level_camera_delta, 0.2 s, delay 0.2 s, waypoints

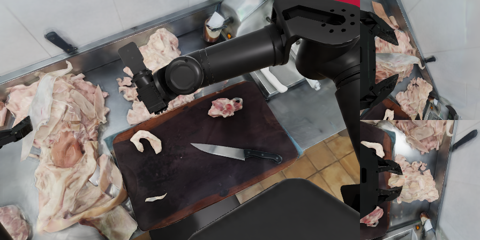R -87 642 354, -9 85 52, 87 -18 45, 39. L -483 591 246, 9 60 80, 99 2 -13, 95. Camera 807, 0 94 35, 100 0 0

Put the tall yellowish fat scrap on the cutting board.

R505484492501500501461 L500499500499500501500
